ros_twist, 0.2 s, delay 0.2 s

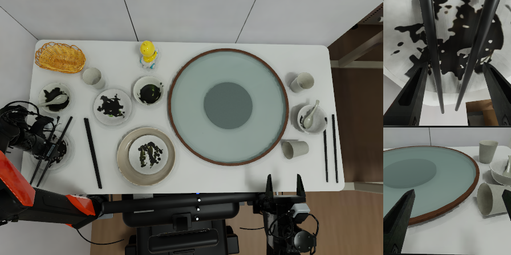R 113 -330 115, 100 0 2, 0 -100 -3, 90. L 204 471 31, -17 5 -98, -32 -95 0, 58. Camera 150 7 853, 17 -5 -98, -1 -100 5

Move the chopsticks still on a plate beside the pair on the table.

right_twist: {linear: {x: 0.000, y: 0.000, z: 0.000}, angular: {x: 0.00, y: 0.00, z: 0.00}}
right_gripper: {position: 0.090}
left_twist: {linear: {x: 0.002, y: 0.002, z: -0.002}, angular: {x: 0.00, y: -0.01, z: -0.02}}
left_gripper: {position: 0.000}
